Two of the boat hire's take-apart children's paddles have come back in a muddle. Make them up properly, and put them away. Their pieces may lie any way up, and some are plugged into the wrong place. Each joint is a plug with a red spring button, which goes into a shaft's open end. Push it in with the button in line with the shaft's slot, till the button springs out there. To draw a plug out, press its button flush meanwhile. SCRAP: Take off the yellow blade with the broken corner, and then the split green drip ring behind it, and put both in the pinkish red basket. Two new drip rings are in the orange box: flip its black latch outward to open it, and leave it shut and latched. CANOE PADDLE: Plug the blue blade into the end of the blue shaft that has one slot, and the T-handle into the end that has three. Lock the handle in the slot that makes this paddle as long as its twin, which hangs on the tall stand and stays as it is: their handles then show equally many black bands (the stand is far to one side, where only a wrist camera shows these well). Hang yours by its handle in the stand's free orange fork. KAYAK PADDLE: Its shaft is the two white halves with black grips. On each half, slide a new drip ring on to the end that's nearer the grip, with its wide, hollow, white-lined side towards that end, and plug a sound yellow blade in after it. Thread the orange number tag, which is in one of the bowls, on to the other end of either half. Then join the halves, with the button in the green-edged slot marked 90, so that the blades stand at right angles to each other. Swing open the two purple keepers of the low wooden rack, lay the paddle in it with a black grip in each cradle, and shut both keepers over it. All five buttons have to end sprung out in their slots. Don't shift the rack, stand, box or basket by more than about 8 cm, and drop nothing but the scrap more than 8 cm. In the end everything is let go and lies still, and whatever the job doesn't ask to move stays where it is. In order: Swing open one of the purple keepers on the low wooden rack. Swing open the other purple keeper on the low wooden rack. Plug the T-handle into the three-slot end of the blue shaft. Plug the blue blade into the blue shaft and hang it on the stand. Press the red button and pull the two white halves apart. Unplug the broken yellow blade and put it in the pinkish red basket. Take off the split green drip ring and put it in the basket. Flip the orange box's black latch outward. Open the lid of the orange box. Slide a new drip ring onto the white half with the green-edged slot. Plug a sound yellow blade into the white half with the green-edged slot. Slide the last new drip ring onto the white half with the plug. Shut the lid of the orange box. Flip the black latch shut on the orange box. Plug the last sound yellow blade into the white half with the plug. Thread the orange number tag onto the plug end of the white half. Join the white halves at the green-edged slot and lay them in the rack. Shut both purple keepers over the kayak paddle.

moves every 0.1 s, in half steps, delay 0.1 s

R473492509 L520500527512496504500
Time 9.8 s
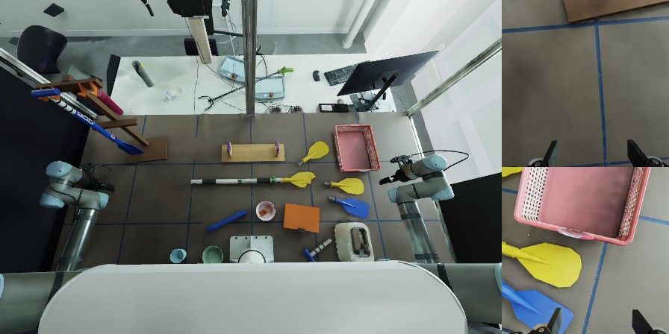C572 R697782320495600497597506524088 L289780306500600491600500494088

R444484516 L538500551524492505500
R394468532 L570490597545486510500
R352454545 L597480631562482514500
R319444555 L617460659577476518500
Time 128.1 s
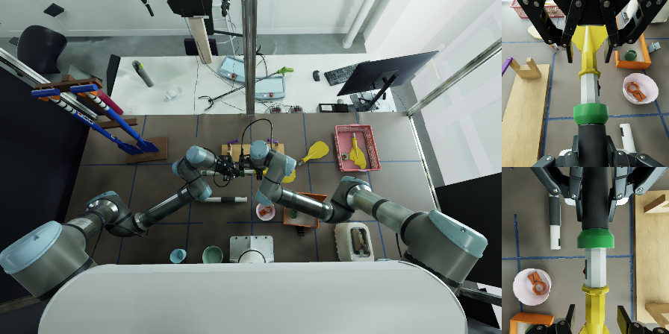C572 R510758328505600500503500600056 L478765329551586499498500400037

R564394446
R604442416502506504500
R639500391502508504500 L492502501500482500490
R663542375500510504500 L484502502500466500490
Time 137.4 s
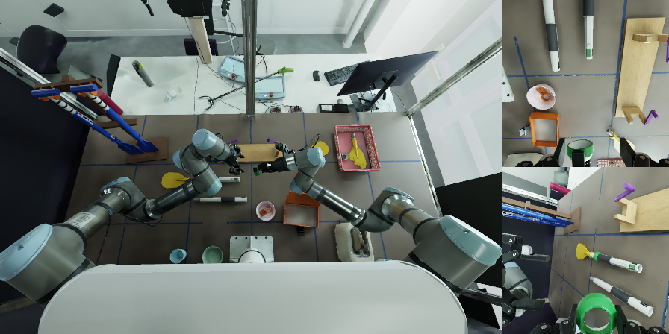C572 R503743327416554497554584506050 L491730330546589500500500600072

R476490521491512510490 L519474499501500491500
R487494510496506506490 L510486498
R493498505 L506492500
R495498504 L504496500
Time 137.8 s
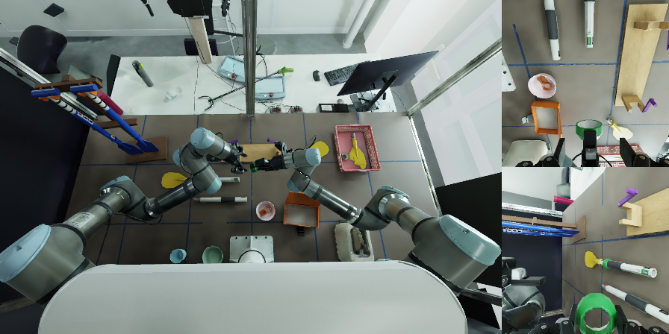C572 R500742329413550500550587500050 L493727329549587500500500600072

L502496499
hold
hold
hold
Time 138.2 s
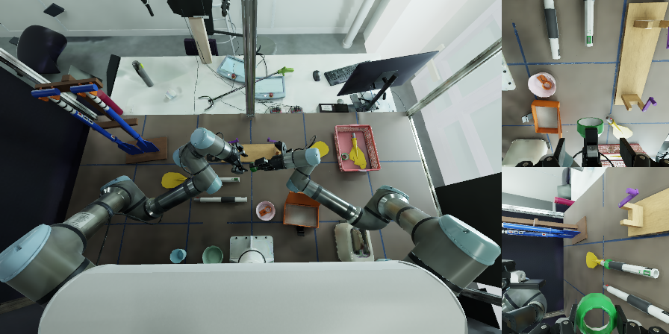C572 R499742329413549500549587500050 L493727329550587500500500600072

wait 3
L513524501
L527548502
L539568501
L549584499
L548580500
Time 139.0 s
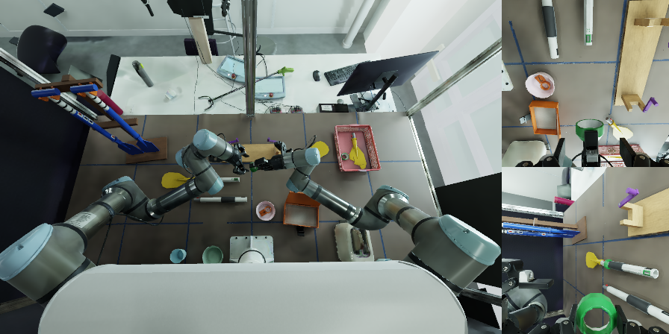C572 R499742329413550500550587500050 L495731330550587500500500600072

L545574499
L536560498
L530546499
L521532498498498501460
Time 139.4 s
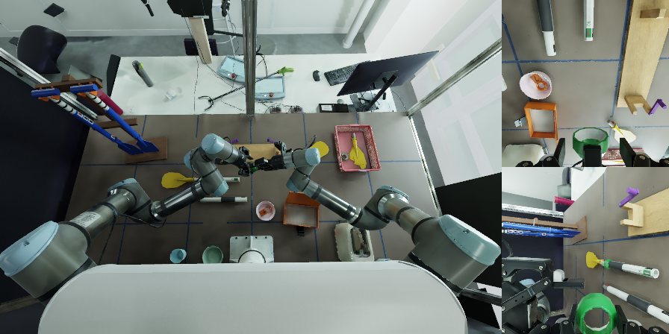C572 R499742329413550500550587500050 L500739330550587500500500600072

L514522498498498501460
L507514497498500501460
L506508498
L503504497500500500460
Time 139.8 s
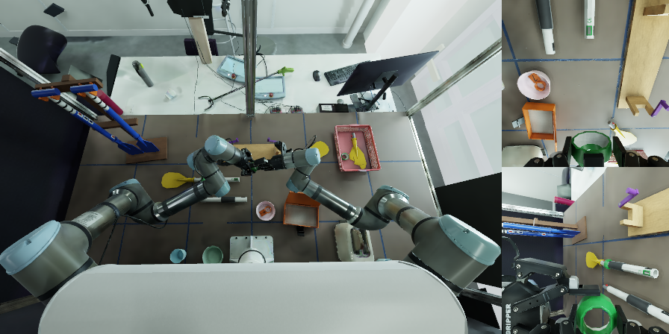C572 R500742330413550500550587500050 L502742330549587500499500600050

L501502497500500500460
L499502498500500500460
L499502498500500500460
hold
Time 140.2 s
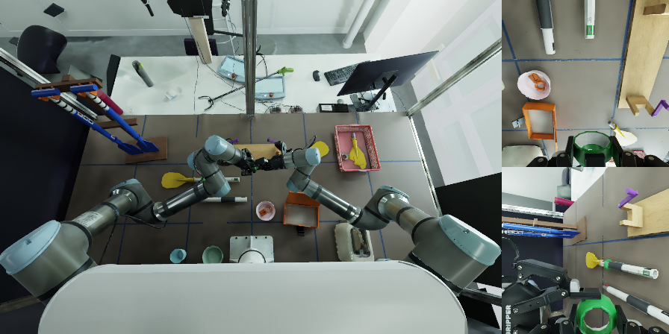C572 R500742329413550500550587500050 L502742330550587500500500600050

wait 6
R499500498500500500520
R500500500500500500520
R502498499500500500520
R502498499500500500520
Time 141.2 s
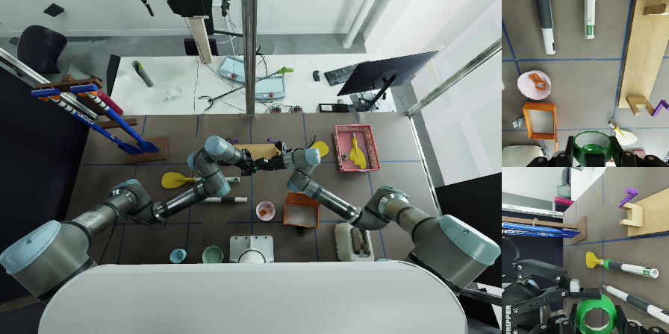C572 R500742329413550500550587500051 L502742330550587500500500600050

R526484500500500500519
R549470499
R581456502 L501500502509516501490
R605444502 L501500502517532499490
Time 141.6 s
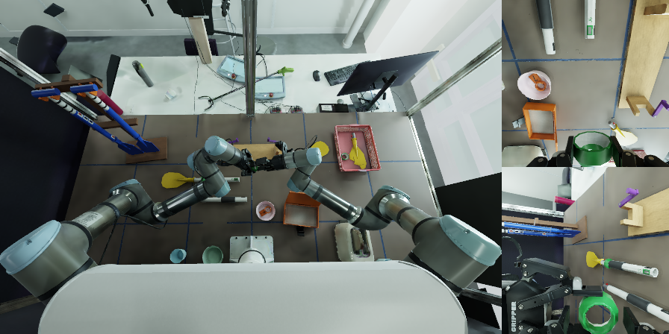C572 R502740329413550499550587500070 L502742329549587500500500600050

R600446502 L503500501530556500490
R591450501 L502500499541574500490
R565466501 L502498499556598499490
R544478501 L502496499566618499490
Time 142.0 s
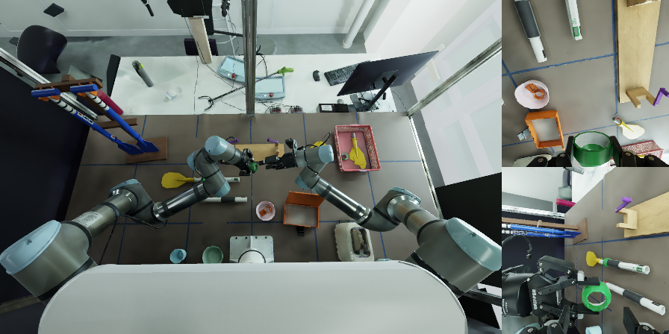C572 R514733329413550499550587500070 L502743330549587500524487596050

R524488501 L502496499575634499490
R513494501 L502496499582644499490
R509498501 L502498499586650499490
R507500501 L500498500588654499490
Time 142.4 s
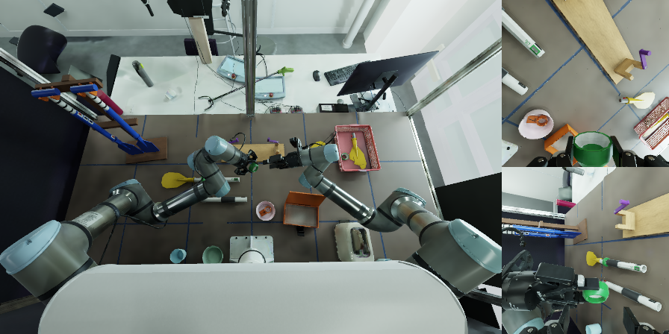C572 R516732329413550499550587500070 L502742330549587500564464568050

R503500501 L501498502589656500490
L501498502591658500490
L500498500591660500490
L500498500592662499490
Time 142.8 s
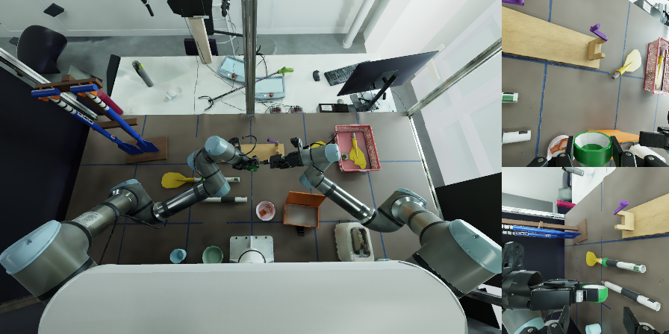C572 R517732329413550500550587500070 L502742330549587500587451504050

L500498500592662499490
L501498502592662499490
L501498502588654499490
L501500502584646500490
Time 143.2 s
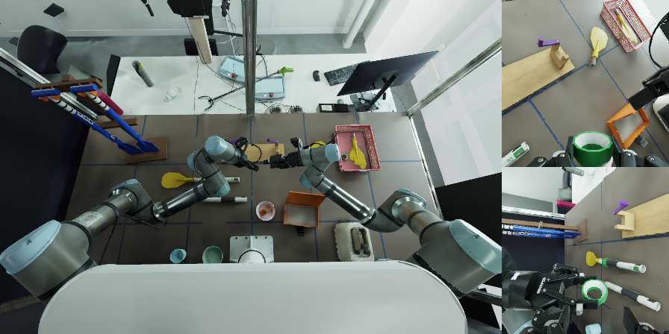C572 R517732329413550500550587500070 L502742329550587500563464431050

L499500503571624499490
L499498503558602500490
L499498503546580501490
L498498501537566500490
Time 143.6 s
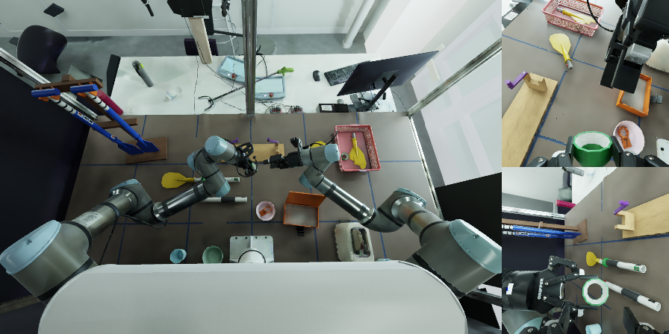C572 R517731329413550500550587500070 L502742329550587500520488403050

L498498501526546500490
L501498502517530499490
L501498502511516500490
L501496502504508500490
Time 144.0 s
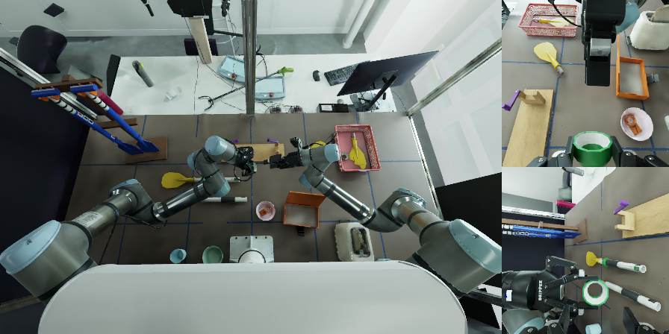C572 R517732329413550500550587500070 L502743329549587499503498400050

hold
hold
L501496502
hold
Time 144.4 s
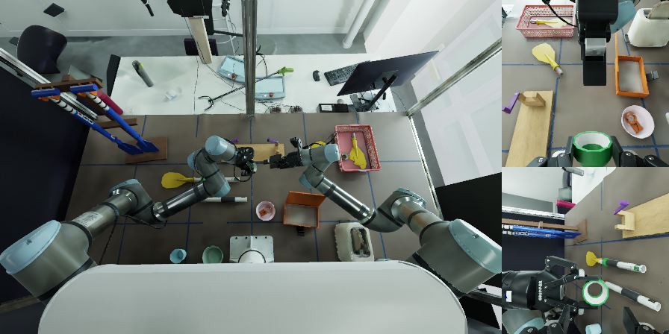C572 R517732329413550500550587500070 L502743329549587499500499400050

hold
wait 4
R477514501
R453530502
R430544503
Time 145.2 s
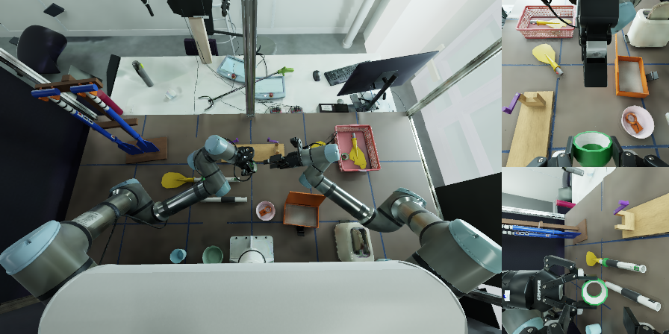C572 R516732329413550500550587500070 L502742330549587499500499400050

R413552503
R415550503
R420548500
R435538501
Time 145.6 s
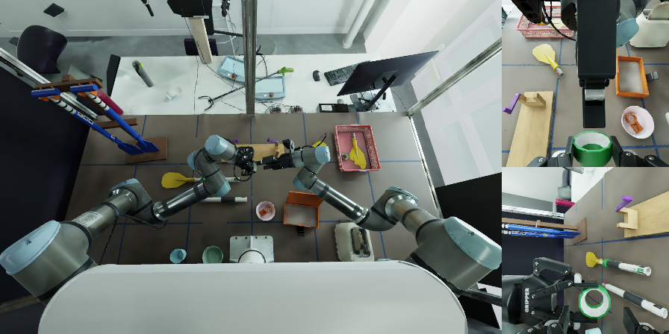C572 R506738330413550500550587500070 L502742330549587499500499400050

R450530499
R465520499501500502460
R478512498501500502460
R487506499501500502460
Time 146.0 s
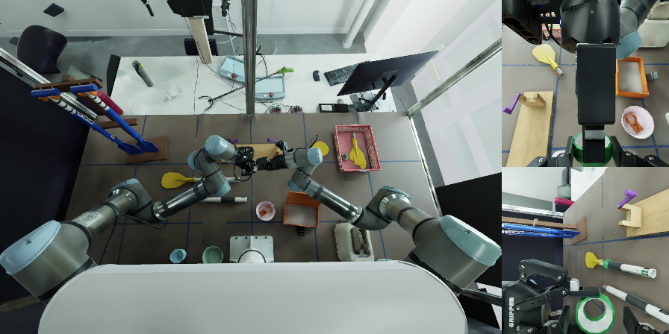C572 R501741330413550500550587500070 L502742330549587499500499400050

R493502499
R496500500500500500460
R500502500500500500460
R500500500500500500460
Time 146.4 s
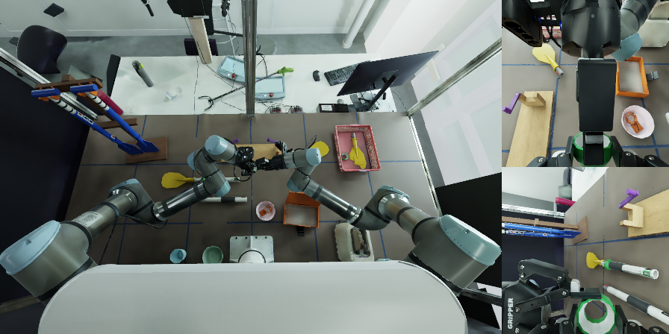C572 R500742330413549500549587500050 L502742330549587499500499400050

R500500500500500500460
hold
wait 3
L500498500500500500521
L500498500500500500521
